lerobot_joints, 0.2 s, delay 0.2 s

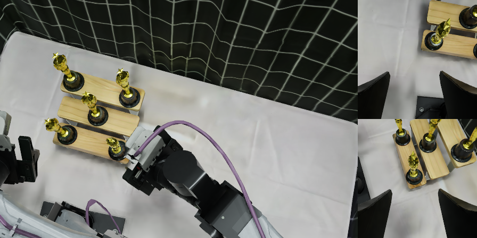R joints 60 67 53 -11 -7 -4, 169 104 225, 33 84 -43, 93 -36 1, 66. L joints 77 52 59 -78 45 62, 129 353 208, 74 7 -67, 11 -99 2, 70. Camera 55 -5 1057, 24 5 -97, 21 -98 0
{"right_j1.pos": 60.0, "right_j2.pos": 67.2, "right_j3.pos": 52.6, "right_j4.pos": -10.9, "right_j5.pos": -7.4, "right_j6.pos": -3.9, "right_grip.pos": 76, "left_j1.pos": 76.8, "left_j2.pos": 51.7, "left_j3.pos": 58.7, "left_j4.pos": -77.9, "left_j5.pos": 45.0, "left_j6.pos": 62.4, "left_grip.pos": 81}

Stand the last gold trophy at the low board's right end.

{"done": true}
